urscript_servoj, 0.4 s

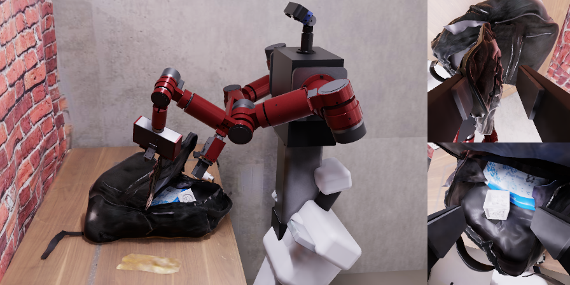R joints 164 -122 -9 58 43 -67 -77, 413 106 171, 54 30 -79, 7 -95 -32, 78. L joints -156 -110 80 -58 -9 111 -76, 563 256 293, 11 -46 -88, 84 -43 32, 42. Camera 524 1712 880, -10 -93 -34, -99 11 0
servoj([2.8697, -2.1238, -0.1584, 1.0072, 0.7515, -1.1669, -1.3468]) # right
rq_move(1) # right
servoj([-2.7182, -1.9132, 1.4036, -1.0056, -0.1591, 1.9401, -1.3287]) # left
rq_move(118) # left

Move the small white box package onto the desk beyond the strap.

servoj([2.8335, -2.1575, -0.2235, 0.9229, 0.7187, -1.1101, -1.3205]) # right
rq_move(117) # left
